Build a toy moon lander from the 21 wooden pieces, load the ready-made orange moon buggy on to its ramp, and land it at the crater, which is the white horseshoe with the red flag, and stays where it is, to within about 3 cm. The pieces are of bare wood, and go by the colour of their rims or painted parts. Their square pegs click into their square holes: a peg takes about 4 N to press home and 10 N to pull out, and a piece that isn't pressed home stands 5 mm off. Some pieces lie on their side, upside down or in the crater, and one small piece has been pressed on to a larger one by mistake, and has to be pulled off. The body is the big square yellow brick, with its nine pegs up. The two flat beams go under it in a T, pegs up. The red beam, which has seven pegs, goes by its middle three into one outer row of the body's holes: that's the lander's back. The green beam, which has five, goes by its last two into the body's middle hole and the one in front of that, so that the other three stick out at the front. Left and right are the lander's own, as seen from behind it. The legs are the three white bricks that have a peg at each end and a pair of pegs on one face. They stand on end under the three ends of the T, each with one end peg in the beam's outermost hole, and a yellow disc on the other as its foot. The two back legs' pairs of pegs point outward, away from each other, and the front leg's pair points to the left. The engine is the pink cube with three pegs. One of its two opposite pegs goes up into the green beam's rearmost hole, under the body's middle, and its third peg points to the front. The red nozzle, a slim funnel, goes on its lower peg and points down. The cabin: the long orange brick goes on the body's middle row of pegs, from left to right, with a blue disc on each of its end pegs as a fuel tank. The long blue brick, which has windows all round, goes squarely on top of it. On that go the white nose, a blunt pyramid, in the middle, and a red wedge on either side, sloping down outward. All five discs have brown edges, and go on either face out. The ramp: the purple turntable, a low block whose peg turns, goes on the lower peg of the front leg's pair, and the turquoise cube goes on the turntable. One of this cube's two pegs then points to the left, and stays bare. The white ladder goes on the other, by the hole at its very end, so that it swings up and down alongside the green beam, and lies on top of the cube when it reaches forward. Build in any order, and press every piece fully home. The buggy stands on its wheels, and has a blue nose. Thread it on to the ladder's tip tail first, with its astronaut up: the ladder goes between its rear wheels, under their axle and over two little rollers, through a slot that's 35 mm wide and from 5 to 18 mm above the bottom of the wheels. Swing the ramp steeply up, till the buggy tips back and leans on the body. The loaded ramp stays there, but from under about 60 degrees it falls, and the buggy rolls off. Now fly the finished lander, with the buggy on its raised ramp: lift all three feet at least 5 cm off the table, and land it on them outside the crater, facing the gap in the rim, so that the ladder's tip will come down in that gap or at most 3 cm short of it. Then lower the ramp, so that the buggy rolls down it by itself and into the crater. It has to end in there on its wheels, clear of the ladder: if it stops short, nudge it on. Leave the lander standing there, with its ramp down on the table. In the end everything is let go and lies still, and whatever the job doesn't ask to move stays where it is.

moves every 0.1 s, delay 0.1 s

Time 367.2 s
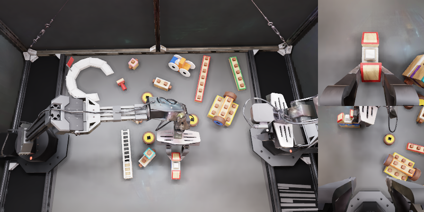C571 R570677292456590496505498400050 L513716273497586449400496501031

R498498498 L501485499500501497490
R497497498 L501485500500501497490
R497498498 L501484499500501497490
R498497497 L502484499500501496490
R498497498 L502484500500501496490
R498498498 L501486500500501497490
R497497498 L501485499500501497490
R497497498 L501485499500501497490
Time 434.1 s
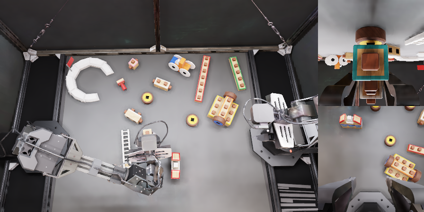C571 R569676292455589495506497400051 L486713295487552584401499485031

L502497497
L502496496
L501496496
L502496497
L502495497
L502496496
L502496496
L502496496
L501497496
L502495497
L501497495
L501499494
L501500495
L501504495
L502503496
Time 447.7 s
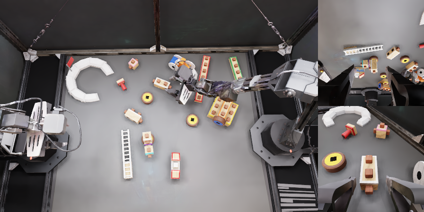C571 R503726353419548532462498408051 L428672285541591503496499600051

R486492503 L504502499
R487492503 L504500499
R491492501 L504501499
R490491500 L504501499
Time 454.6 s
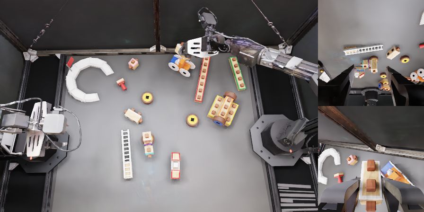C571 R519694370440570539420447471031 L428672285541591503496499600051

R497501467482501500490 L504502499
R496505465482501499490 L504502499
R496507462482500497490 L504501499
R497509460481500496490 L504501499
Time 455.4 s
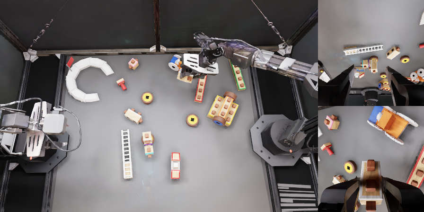C571 R521705344452588504412452501031 L428672285541591503496499600051

R503502471488500496490 L504501499
R505500470488500495490 L504501499
R507502466485501494490 L504501499
R509502458483500491490 L504501499
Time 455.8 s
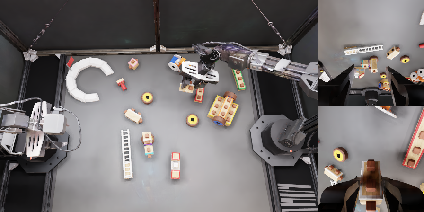C571 R524708334460591489408461510031 L428672285541591503496499600051

R509501456482500490490 L504501499
R510499457483500490490 L504501499
R511497460483500490490 L503501499
R508495472489499494490 L504501499
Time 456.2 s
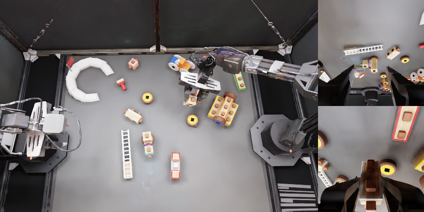C571 R527710322471592472405475517031 L428672285541591503496498600051

R508495475491499494490 L504502499
R507494476491500494490 L504501499
R508494476491499494490 L504501499
R506494481493499496490 L504501499
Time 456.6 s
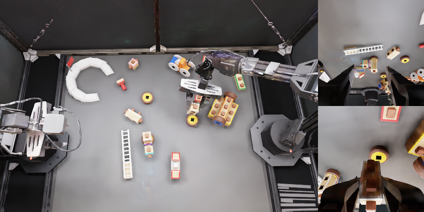C571 R531710312481589459403489520031 L428672285541591503496498600051

R504498487496500497490 L504501499
R503501489497500499490 L504502499
R502503491498500499490 L504501499
R503502491 L504501499
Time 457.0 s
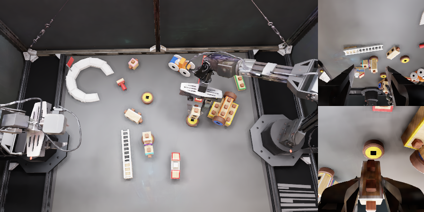C571 R532711309485588455402494520031 L428672285541591503496498600051

R502502492498499500490 L504501499
R502502491 L504501499
R501501491498499500490 L504501499
R503499493 L504501499
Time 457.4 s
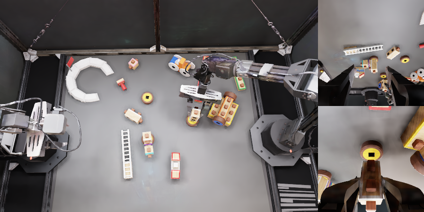C571 R533714307487587453402497521031 L428672285541591503496499600051

R501496495 L504501499
R502495495 L503501499
R501494496 L504501499
R501494495 L503501499
R502495495 L503502499
R501494496 L503502499
R501493496 L504500499
R501494496 L504501499
R501494495 L504501499
R501494495 L503501499
R502494496 L503501499
R501495496 L503502499
R501494495 L503501499
R501494496 L503501499
R501494496 L503501499
R501494495 L503502500
R501494495 L504501499
R501494496 L503502499
R501494496 L503501499
R502495495 L503501499
R501493496 L503501499
R501494495 L503501499
R501494496 L504501500
R501494496 L503502499
R501497496 L503502499
R502499496 L503501499
R501502496 L503501499
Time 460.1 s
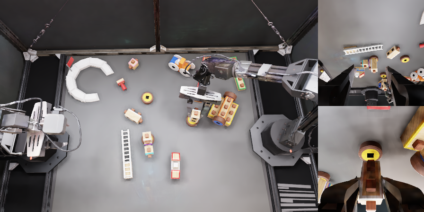C571 R533715307488587452402498521031 L428672285542591503496498600051

R501502497501498501490 L503501499
R501500496 L503501499
R502496496 L503502499
R501495495 L503501499
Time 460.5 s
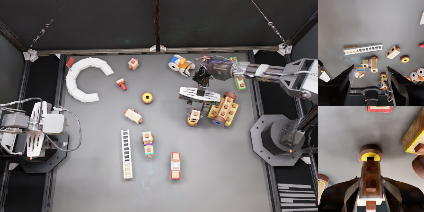C571 R533717307488587452402498521031 L428672285542591503496498600051

R501494496 L503502499
R502494495 L503502499
R502494495 L503501499
R502495496 L503502499
R502495496 L503501499
R501494496 L503502499
R501494496 L503501499
R501494497 L503501499
R502494496 L503501499
R502494495 L503502500
R501494496 L503501500
R501494497 L503501499
R501494496 L503502499
R501494496 L503502499
R502495496 L503502499
R502495497 L503502499
R501496500500500502490 L503502499
R501498499 L503501499
R501500500 L503502499
R502501498 L504501499
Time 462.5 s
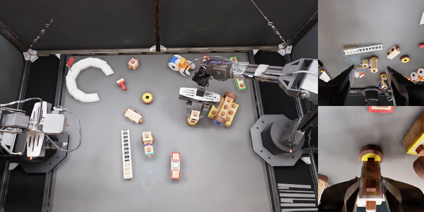C571 R533718307488587452402498520031 L428672285542591503496498600051

R502501499 L503501499
R502499499 L503501500
R502496499 L503501500
R503495499 L503501499
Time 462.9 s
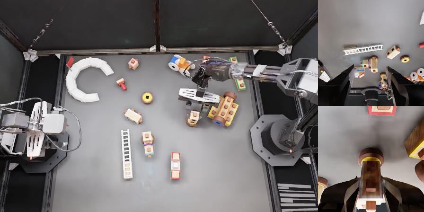C571 R532720307488587452402498520031 L428672285542591503496498600051

R502494499 L503502499
R502495498 L503502500
R501494499 L503501499
R503495498 L503502500
R501494499 L503501499
R502495499 L503501499
R502494499 L503501499
R501494498 L503501500
R502494499 L503502500
R502494499 L503500499
R502495499 L503500499
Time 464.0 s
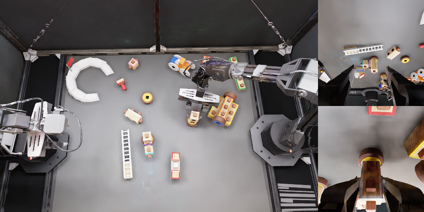C571 R533720307488587452402498520031 L428672285541591503496498600051

R502494499 L502500499
R503496498 L502501499
R502497499 L502500499
R502498498 L502500499
R502499498 L502501499
R504499500501499501490 L502500499
R506500502502498500490 L502500499
R507500502503499499490 L502501500
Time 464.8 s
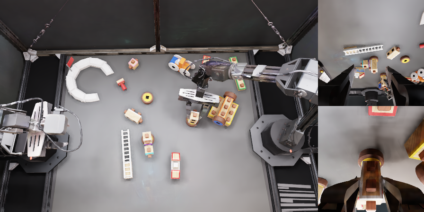C571 R533721307488587452402497520031 L428672285541591503496498600051

R508502502503498499490 L503500500
R509502503504498499490 L502500499
R507500502503498499490 L502500499
R507501501502498499490 L503500499
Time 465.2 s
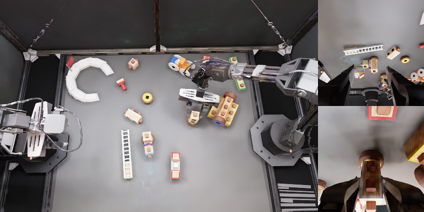C571 R533721308489588453402497519031 L428672285541591503496498600051

R507500501503498499490 L502500499
R507500501503498499490 L502500499
R507500501502498499490 L502500499
R507500502 L502501499
R508500501502498499490 L502500500
R507500501 L502501500
R507500501 L502500499
R507501502502498499490 L502501499
R507500502 L503500499
R507500501502498499490 L503500500
R507501501 L502500499
R508501500502498499490 L503500499
R507500501 L502500499
R507500501 L516500506503503505505
R508501501 L529501511507506510506
R507500501 L526499510506504508500
R507501501502498499521 L528501512506505508500
R507500501502498499521 L532503514506508509500
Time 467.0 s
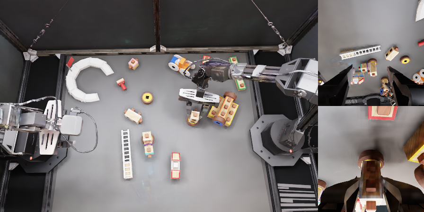C571 R533721308489588453402497519031 L434674288533594506501493600056

R507500501502499499518 L529503514505506508500
R504496500 L530506515505506509500
R503495498 L533507516505507509500
R503495499 L530508515505506508500
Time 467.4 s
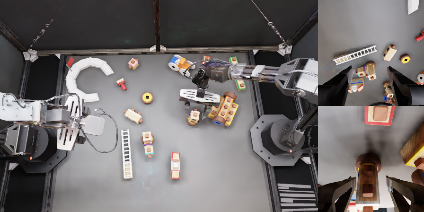C571 R535723308491589455402499517050 L444677293521597510513487598056

R500484502500500502500 L529512517504506508500
R498472507500501504500 L530513519504507509500
R494465510501501506500 L529514518503507509500
R496460513502502505500 L528516518503507508500
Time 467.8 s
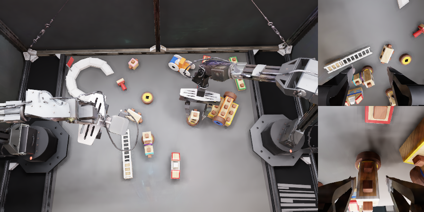C571 R534720309491588454401499517050 L454684298508599513523485596056

R500456513502501504500 L528518520503507508500
R502456512502500503500 L526518519502507508500
R504458507503498504500 L525520520501507507500
R504459501504496504500 L523523520501507508500
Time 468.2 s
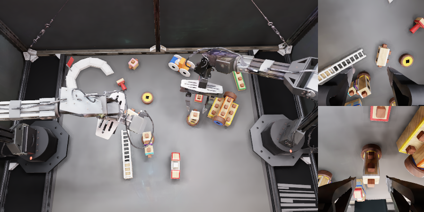C571 R534710313489588454402497517050 L462692304497599515534487593056

R504461498504495504500 L522523520501507508500
R505465493505493505500 L521525520500507507500
R508470489506491505500 L519526520500507507500
R508473486506490506500 L518525521500506507500
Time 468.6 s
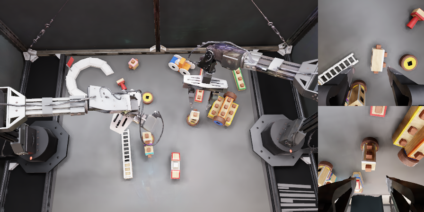C571 R536701313489589456401494512050 L468703310486598515544492589056

R509476484507488506500 L512529517500505506500
R510478482508486507500 L507530514500505505500
R510482484507488506500 L504525511500504503500
R512482482508486507500 L504511508
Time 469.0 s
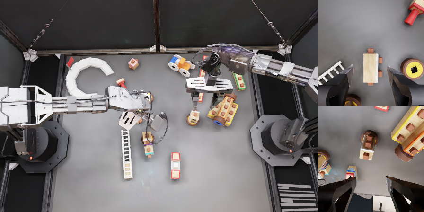C571 R538695309489591461401488498050 L471716315477596516550498586056

R513482480509484508500 L503500505
R515482479510481509500 L504495503
R515482479510480510500 L504493503
R517484480510481509500 L504494502
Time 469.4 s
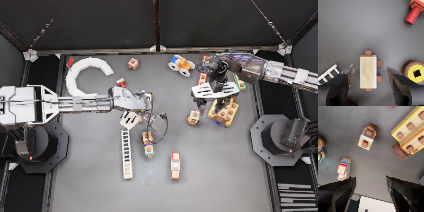C571 R542691304489594467404481478050 L471719316476596516551499586056

R518484481510481509500 L504493502
R518486482510481509500 L504493502
R518486484510481509500 L505492502500500497500
R518488485510481509500 L504492503
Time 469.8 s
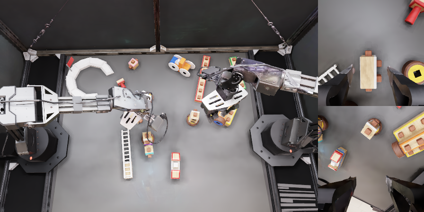C571 R547687300486596475414475455050 L471719316476596516551499586056

R519488485510481509500 L504492502
R519489486510481509500 L504493502
R518489487510481509500 L503493502
R518491489510481508500 L504493502
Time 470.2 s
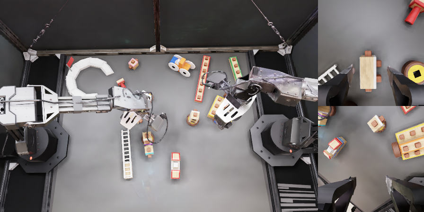C571 R552684296482596481427474436050 L471719317476596516551499586056

R519492489510481508500 L504493502
R519493491510481508500 L503493502
R518493492509481509500 L503493502
R518494493510481508500 L504493502
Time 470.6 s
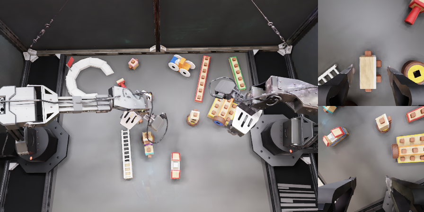C571 R557681294476596487446476419050 L471719317476596516551499586056

R519495493510482508500 L503494501
R518495494510482508500 L504493501
R517496495510482508500 L503494501
R515497497509483508500 L503494501
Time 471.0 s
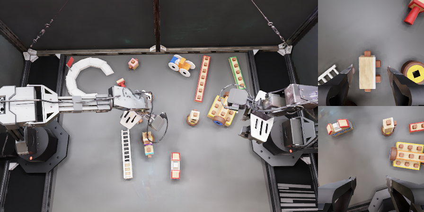C571 R563679292468595492471482406050 L471719317476596516551499586056

R514498497508484507500 L502494501
R510499499506489505500 L503494501
R509500499506491505500 L503494500
R509500499506490505500 L502494501
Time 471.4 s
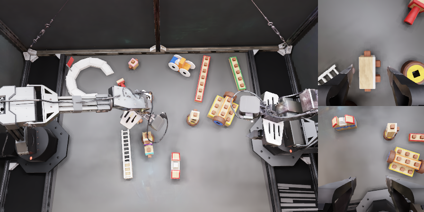C571 R566678292463593494487488402050 L471719317476596516551499586056

R509499499505490504500 L502496501
R508500499505490504500 L502496500
R508501500506490505500 L501496500
R506501500504493504500 L501497499
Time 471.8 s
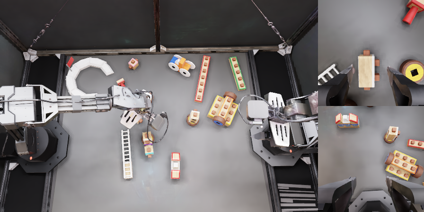C571 R569677292458591496499495400050 L471718317477596516551498586056

R503501499502496502500 L501497500
R502501500 L501497500
R502501499 L500498500
R502502500
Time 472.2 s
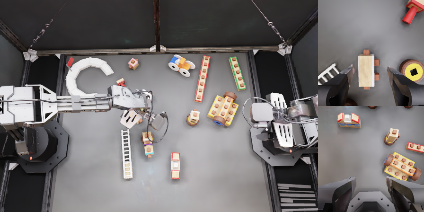C571 R570677292456590496504497400050 L471718317477596516551498586056

R502501499
R502501500 L501498500
L501498500
hold
R502502500
R502501500
R501502500
hold
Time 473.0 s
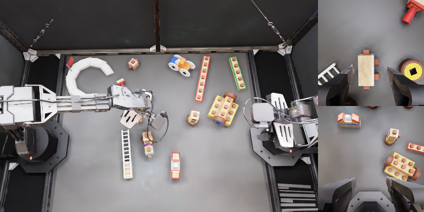C571 R570677292456590496504497400050 L471717317478596516551498586056

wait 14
L500500497
L499500494500501500500
L499500492
L499500494
L498500494
L498501496
L497502495
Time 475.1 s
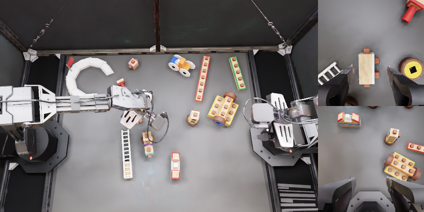C571 R570677292456590496504498400050 L472717317478596516552498586056

L497501496
L498502496
L498502496
L498501497
L497502496
L497502496
L498501496
L498500497
L499501497
L499501498
L498501498
L498502498
L498501498
L499501497
L499500498
L500501497
L498502497
L499501497
L499501497
L500500497
L496509500
L494516502500499501500
L494515503
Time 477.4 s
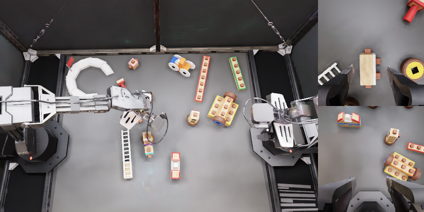C571 R570677292456590496504498400050 L471718316479596516552498585056

L494516504
L492518504
L491518505
L493514503
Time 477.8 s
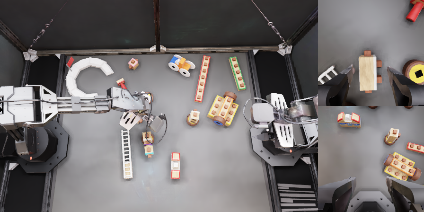C571 R570677292456590496504498400050 L471722317479597516552497585056

L493513503
L494514503
L494514503
L493515502500499503500
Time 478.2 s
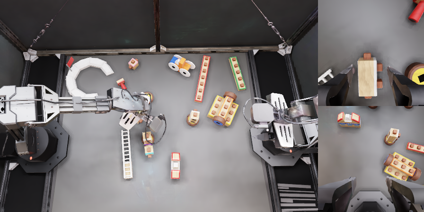C571 R570677292456590496504498400050 L470724317479597516552497585056

L494514502
L493511502
L494509501
L494507501
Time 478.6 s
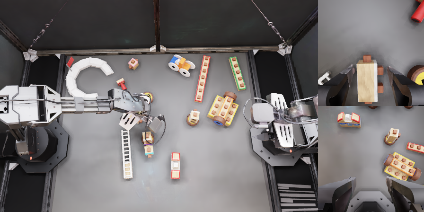C571 R570677292456590496504498400050 L469727317478596516553498585056

L495507501
L495507502
L496506502
L495507502
L496506501
L496505502
L497504500
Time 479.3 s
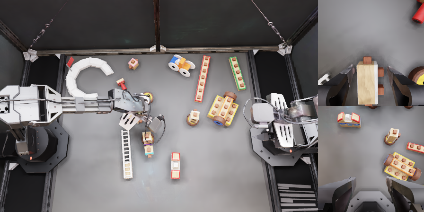C571 R570677292456590496504498400050 L469727317478596516552498585056

L496503501
L497504500
L498503501
L497504501
L497503500
L497504501
L497503500
L498502501
L499501501
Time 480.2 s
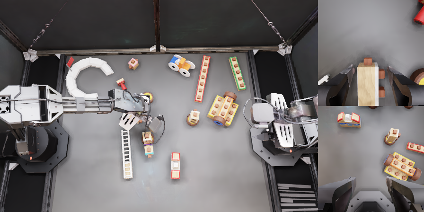C571 R570677292456590496504498400050 L468728317477596516552498585056

hold
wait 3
L499500500500499500460
L500500501500499500460
L500500500500500500460
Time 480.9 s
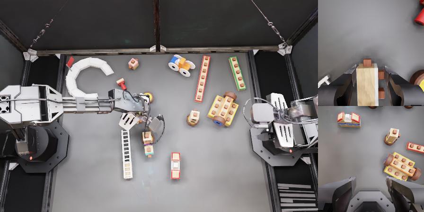C571 R570677292456590496504498400050 L468728318477596516552499586043

L500500500500500500460
L499501500500500500460
L500500500500500500460
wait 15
L504489503501499497490
L508478506502499495490
L513477512504497491490
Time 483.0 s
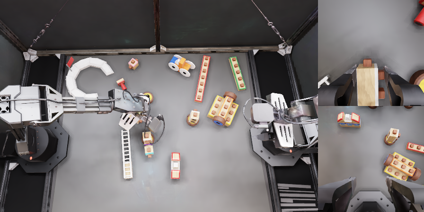C571 R570677292456590496504498400050 L468728318477596516552498586042

L517481520506496487490
L523483527507495483490
L526483529508495481490
L527481531508495479490
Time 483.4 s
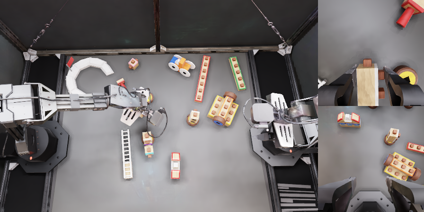C571 R570677292456590496504498400050 L473723324488597522547485587042

L527479531508495479490
L526477532508495479490
L525475531507495479490
L525474530507496479490
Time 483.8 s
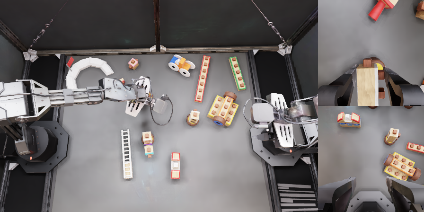C571 R570677292456590496504498400050 L480719333506595531537469588042

L526469531508496478490
L524467529507497478490
L522465528507498478490
L521463527506498478490
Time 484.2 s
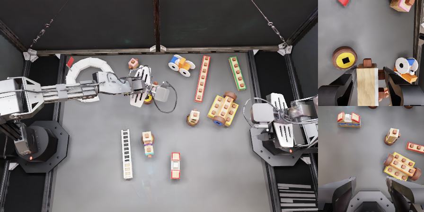C571 R570677292456590496504498400050 L488711343526588540524454586042

L521460527506498477490
L520457524506499477490
L518457523506499477490
L517455521506500477490
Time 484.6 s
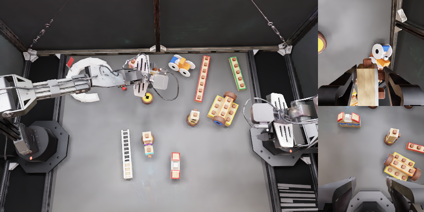C571 R570677292456590496504498400050 L495699353548574547508443582042

L515455520506502478490
L513458516504503478490
L511460514503503478490
L510477511500505480490
